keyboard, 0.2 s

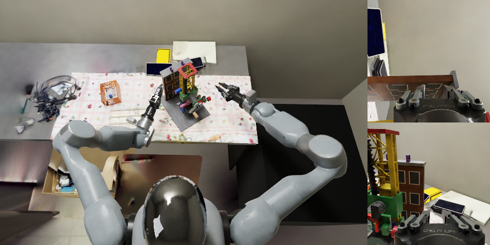R 179 1013 694, -61 30 73, 76 -2 65, 25. L -118 1011 679, 37 -15 92, -6 -99 -13, 37. Camera 1221, 0 90 43, 100 0 0

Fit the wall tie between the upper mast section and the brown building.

L> a25 f9 w3 k4 q1 l6
